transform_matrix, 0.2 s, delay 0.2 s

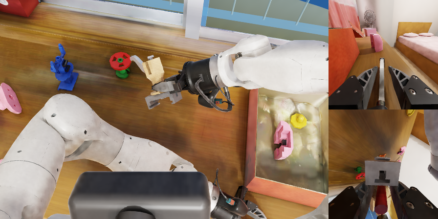R 443 0 201, 11 84 -53, -71 44 55, 30. L 115 -266 30, -39 -85 -34, -91 41 1, 30. Camera 0 -25 854, 49 2 -87, 2 -100 -1
right matrix: -0.694 -0.712 0.106 0.443 -0.322 0.439 0.839 0.000 -0.644 0.548 -0.534 0.201; gripper: 0.030
left matrix: -0.133 -0.910 -0.392 0.115 -0.317 0.414 -0.853 -0.266 0.939 0.011 -0.344 0.030; gripper: 0.030

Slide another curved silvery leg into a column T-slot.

right gripper: 0.000
left matrix: -0.133 -0.912 -0.387 0.112 -0.318 0.409 -0.855 -0.277 0.939 0.009 -0.344 0.025; gripper: 0.029
